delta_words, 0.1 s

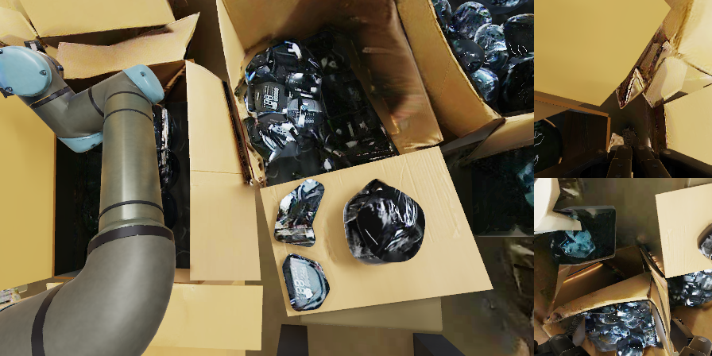R 480 238 -80, 0 88 48, -100 -2 3, 87. L -627 558 353, -59 67 44, -6 -58 81, 0. Camera 847, -12 99 12, 99 12 0

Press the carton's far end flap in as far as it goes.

L down 5 near 5 tipaway 0 close 1
